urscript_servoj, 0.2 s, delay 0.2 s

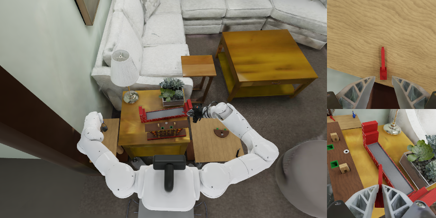R joints -12 -22 -2 -93 50 13 41, 493 -167 277, 33 64 -69, 92 -37 11, 12. L joints 11 -42 51 -42 -39 13 -50, 390 563 56, -11 24 -97, -90 -43 0, 26. Camera -98 8 1389, 50 1 -87, 0 -100 -1
servoj([-0.2124, -0.3887, -0.0422, -1.6212, 0.8721, 0.2271, 0.7175]) # right
rq_move(226) # right
servoj([0.1956, -0.7388, 0.8948, -0.7279, -0.6781, 0.2328, -0.8739]) # left
rq_move(194) # left

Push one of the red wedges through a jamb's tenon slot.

servoj([-0.1320, -0.5334, -0.0756, -1.5175, 0.7130, 0.1812, 0.9463]) # right
rq_move(255) # right
rq_move(197) # left
